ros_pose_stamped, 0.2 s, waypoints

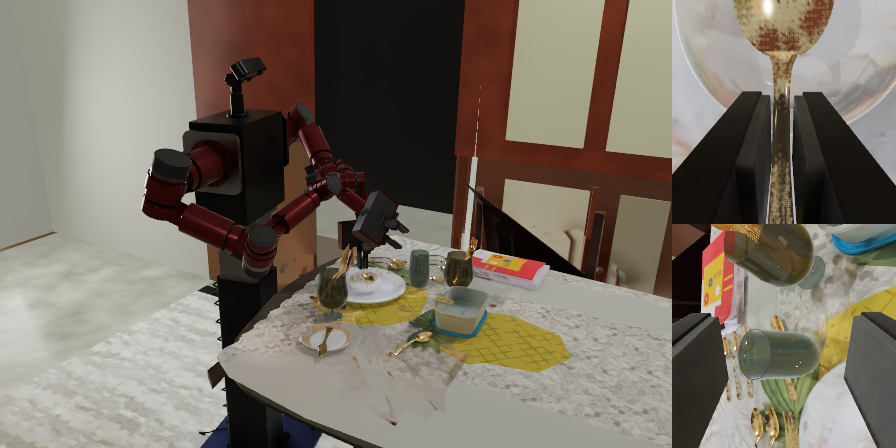R 557 -51 208, 64 42 -65, -18 -74 -65, 46. L 421 12 74, 6 -8 -99, -79 -61 0, 8. Camera 937 -1680 859, -32 88 -34, 94 34 0
right_pose: {position: {x: 0.5566, y: -0.0512, z: 0.2083}, orientation: {x: -0.885, y: 0.201, z: -0.290, w: 0.302}}
right_gripper: {position: 0.0459}
left_pose: {position: {x: 0.4209, y: 0.0121, z: 0.0742}, orientation: {x: 0.896, y: -0.442, z: 0.045, w: 0.023}}
left_gripper: {position: 0.0078}

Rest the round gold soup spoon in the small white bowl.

right_pose: {position: {x: 0.5566, y: -0.0512, z: 0.2082}, orientation: {x: -0.885, y: 0.201, z: -0.290, w: 0.302}}
right_gripper: {position: 0.0456}
left_pose: {position: {x: 0.4149, y: 0.0091, z: 0.0651}, orientation: {x: 0.895, y: -0.445, z: 0.039, w: 0.023}}
left_gripper: {position: 0.0015}
